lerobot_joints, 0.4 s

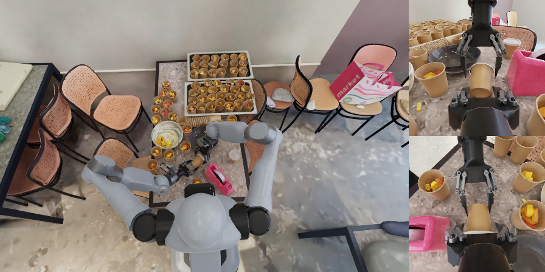R joints -136 -74 72 83 53 4 -50, 430 1 46, -23 35 -91, 83 56 1, 81. L joints 151 45 -61 -117 -72 -24 -29, 407 28 35, 54 -67 -50, -78 -63 0, 60. Camera -85 -9 1356, 47 -3 -88, -7 -100 -1
{"right_j1.pos": -136.3, "right_j2.pos": -73.5, "right_j3.pos": 71.9, "right_j4.pos": 82.6, "right_j5.pos": 53.5, "right_j6.pos": 3.8, "right_j7.pos": -50.4, "right_grip.pos": 90, "left_j1.pos": 151.4, "left_j2.pos": 44.8, "left_j3.pos": -61.4, "left_j4.pos": -116.7, "left_j5.pos": -72.5, "left_j6.pos": -23.6, "left_j7.pos": -28.6, "left_grip.pos": 66}

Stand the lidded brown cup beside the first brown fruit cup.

{"right_j1.pos": -138.3, "right_j2.pos": -73.4, "right_j3.pos": 72.9, "right_j4.pos": 82.4, "right_j5.pos": 52.4, "right_j6.pos": 3.0, "right_j7.pos": -49.8, "right_grip.pos": 89, "left_j1.pos": 151.4, "left_j2.pos": 44.8, "left_j3.pos": -61.4, "left_j4.pos": -116.7, "left_j5.pos": -72.5, "left_j6.pos": -23.6, "left_j7.pos": -28.6, "left_grip.pos": 59}
